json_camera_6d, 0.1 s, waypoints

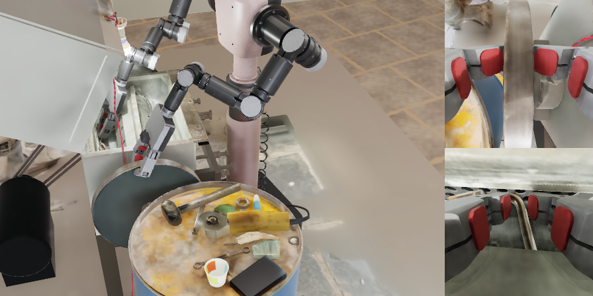R -548 -65 2517, -40 81 43, -28 -56 78, 32. L -313 85 2010, -46 77 45, -25 -59 77, 12. Base. Head -10 60. Camera 1378, 0 -79 -61
{"right": {"position": [-0.548, -0.065, 2.517], "rotation": [-0.873, -0.187, -0.450, -0.284, -0.556, 0.781], "gripper": 0.032}, "left": {"position": [-0.313, 0.085, 2.010], "rotation": [-0.851, -0.245, -0.465, -0.247, -0.594, 0.765], "gripper": 0.012}, "base": [0.000, 0.000, 0.000], "head": [-0.173, 1.047]}

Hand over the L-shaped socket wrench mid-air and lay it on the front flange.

{"right": {"position": [-0.547, -0.062, 2.514], "rotation": [-0.874, -0.186, -0.449, -0.289, -0.545, 0.787], "gripper": 0.033}, "left": {"position": [-0.313, 0.085, 2.011], "rotation": [-0.850, -0.246, -0.466, -0.247, -0.595, 0.765], "gripper": 0.011}, "base": [0.000, 0.000, 0.000], "head": [-0.172, 1.047]}
